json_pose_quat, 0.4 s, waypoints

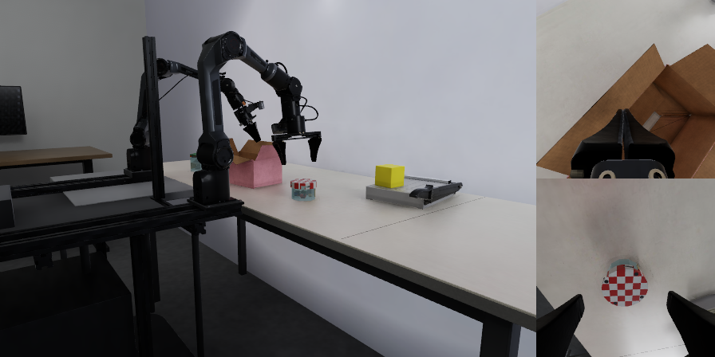R 287 -309 121, 1 -12 -99, 97 -23 4, 99. L 359 18 164, 38 -33 -87, -65 -76 1, 0. Camera -471 -1174 271, 58 79 -18, 80 -60 -1
{"right": {"position": [0.287, -0.309, 0.121], "rotation": [0.052, 0.782, 0.620, -0.035], "gripper": 0.099}, "left": {"position": [0.359, 0.018, 0.164], "rotation": [0.094, 0.907, -0.333, 0.242], "gripper": 0.000}}

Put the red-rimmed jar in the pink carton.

{"right": {"position": [0.286, -0.320, 0.122], "rotation": [0.052, 0.784, 0.615, -0.067], "gripper": 0.100}, "left": {"rotation": [0.094, 0.907, -0.332, 0.242]}}
